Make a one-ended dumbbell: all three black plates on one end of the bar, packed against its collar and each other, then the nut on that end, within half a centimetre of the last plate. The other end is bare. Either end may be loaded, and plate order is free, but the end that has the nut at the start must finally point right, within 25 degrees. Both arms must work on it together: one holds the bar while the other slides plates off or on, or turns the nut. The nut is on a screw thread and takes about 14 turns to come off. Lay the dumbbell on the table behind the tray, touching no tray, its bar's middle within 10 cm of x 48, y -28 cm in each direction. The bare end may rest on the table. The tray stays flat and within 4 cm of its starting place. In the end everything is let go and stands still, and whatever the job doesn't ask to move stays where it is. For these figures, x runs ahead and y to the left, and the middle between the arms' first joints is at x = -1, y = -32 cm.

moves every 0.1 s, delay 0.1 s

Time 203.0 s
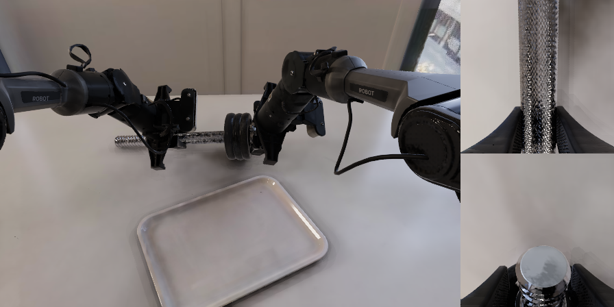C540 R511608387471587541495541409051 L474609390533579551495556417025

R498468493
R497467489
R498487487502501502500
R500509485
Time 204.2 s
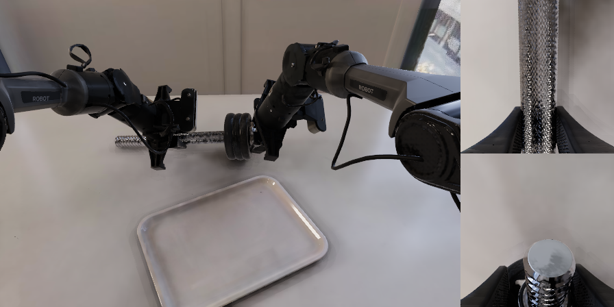C540 R511605385471588538495538408051 L474609390533579551495556417025

R497486486
R498508484
R502530495
R505541506
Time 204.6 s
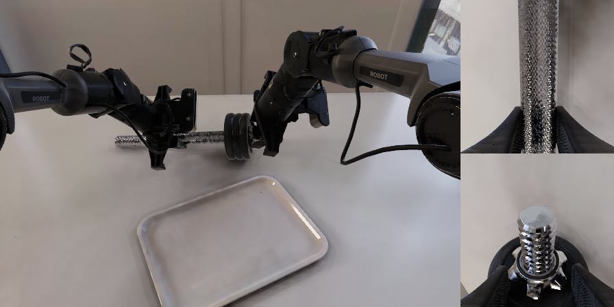C540 R511602382471586542493542410051 L474609390533579551495556417025

R505528515
R505517519496500500500
R500493511496500500500
R498472503
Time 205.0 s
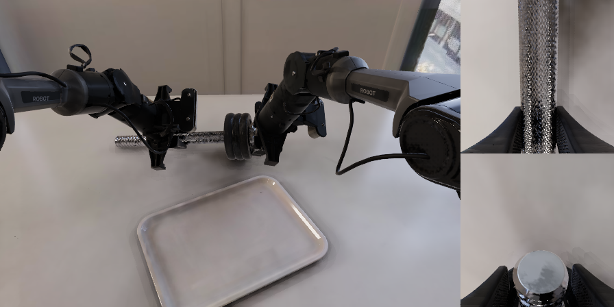C540 R512608387470586541494541409051 L474609390533579551495556417025

R496467492
R496467489
R497487486
R500509485
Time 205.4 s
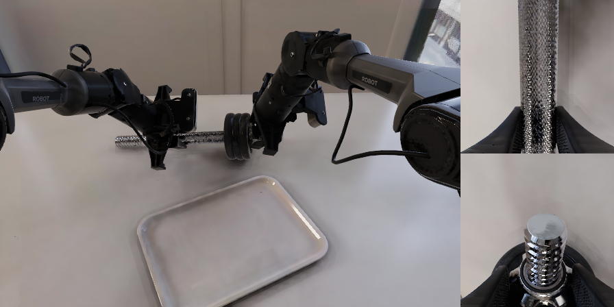C540 R510600383470587539493539408051 L474609390533579551495556417025

R504531495
R505542506
R504528515
R504517519497499500500
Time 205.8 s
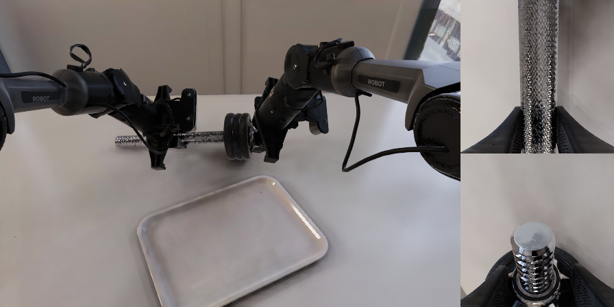C540 R512607385471585543493543410051 L474609390533579551495556417025

R500493511497499500500
R498472502
R498472495
R498476495
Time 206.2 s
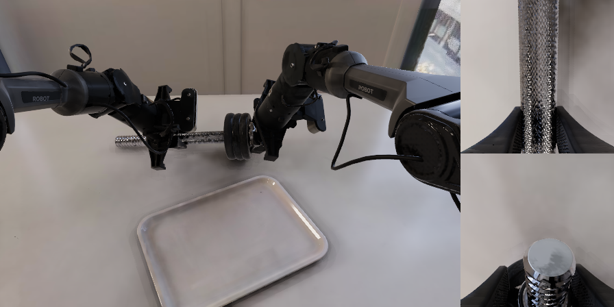C540 R511605385471588538495538408051 L474609390533579551495556417025

R498481495
R498485495
R498489496
R498493495
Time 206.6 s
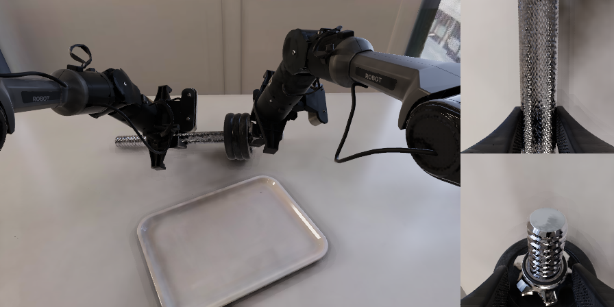C540 R511600384470587540494540409051 L474609390533579551495556417025

R498496493
R499498495
R500499497
hold
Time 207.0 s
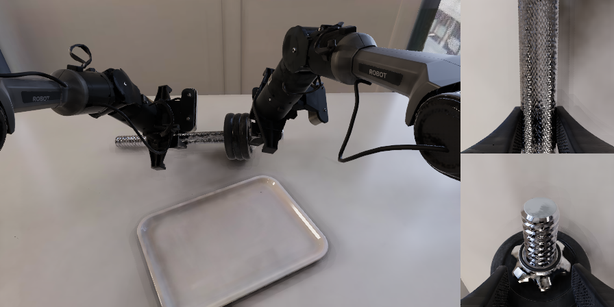C540 R510599382470586540494540409051 L474609390533579551495556417025

hold
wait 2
R502508504
R504515507
R506529506
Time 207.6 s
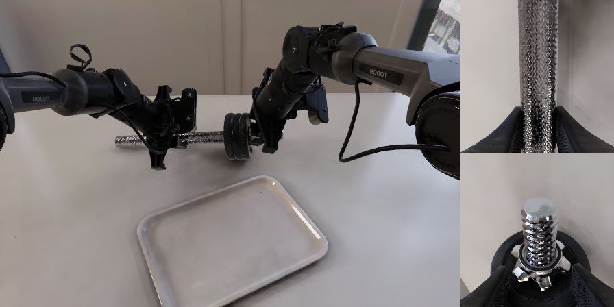C540 R510599382470586541493541409051 L474609390533579551495556417025

R508542504
R508538502
R505522509
R503508515
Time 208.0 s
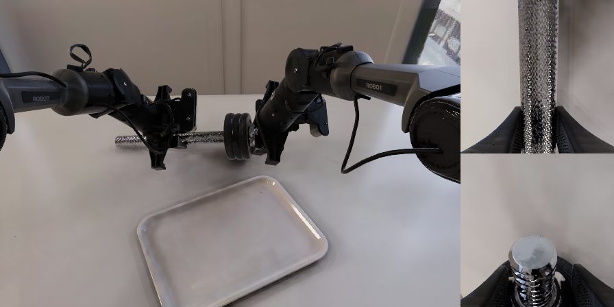C540 R512608385471586543494543410051 L474609390533579551495556417025

R499488510
R498472503
R497468493
R496468489
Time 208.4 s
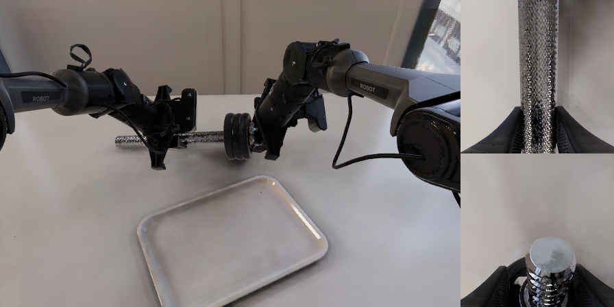C540 R512604385471588538495538408051 L474609390533579551495556417025

R496488486
R498510484
R502530495
R505541506
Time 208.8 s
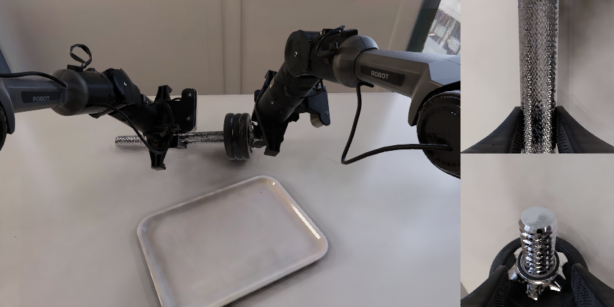C540 R512602382471586542494542409051 L474609390533579551495556417025

R504527515
R504516519497500500500
R500492512497500500500
R498471503
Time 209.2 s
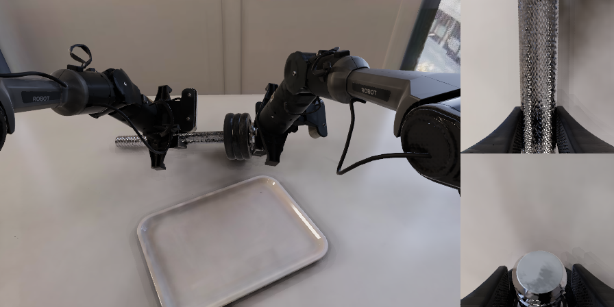C540 R512608387471586541494542409051 L474609390533579551495556417025

R496468492
R495468488
R495487486
R497509483
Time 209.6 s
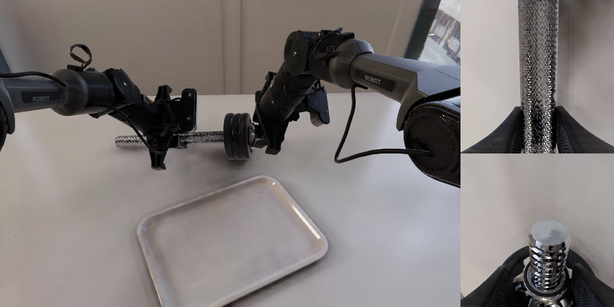C540 R512599383471587540493540409051 L474609390533579551495556417025

R502530494
R504541505
R505527516
R505516520497500500500
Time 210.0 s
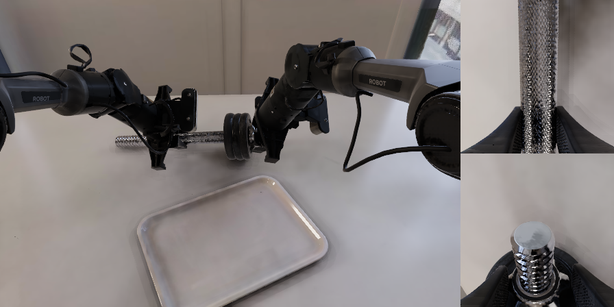C540 R512607384471585543493543410051 L474609390533579551495556417025

R500493512497500500500
R497471503
R496468492
R494468488
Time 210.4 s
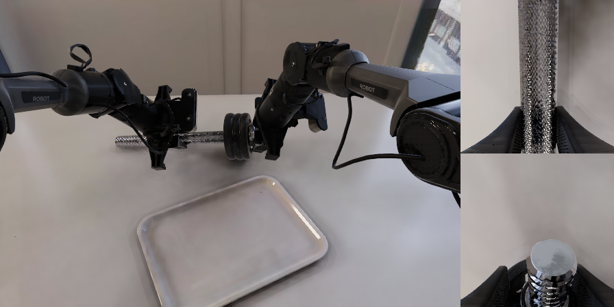C540 R512605385472588539494539408051 L474609390533579551495556417025

R495487485
R497509483
R502530495
R504541506
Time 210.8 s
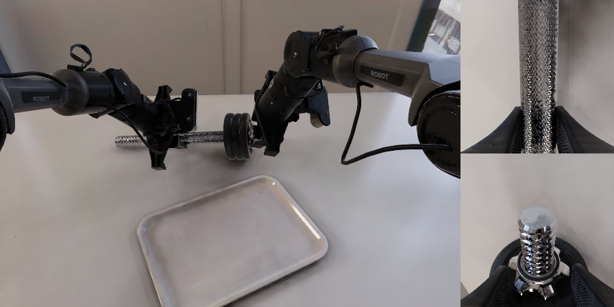C540 R511602382471586542493542410051 L474609390533579551495556417025

R505527516
R504516519497500500500
R500492511496500500500
R497471503
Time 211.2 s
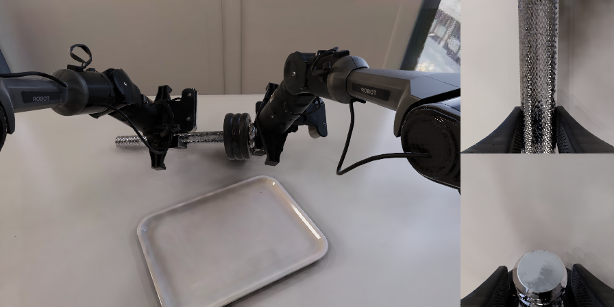C540 R512608387471586542494542409051 L474609390533579551495556417025

R497473495
R497478494
R496483495502500502500
R496486495502500502500
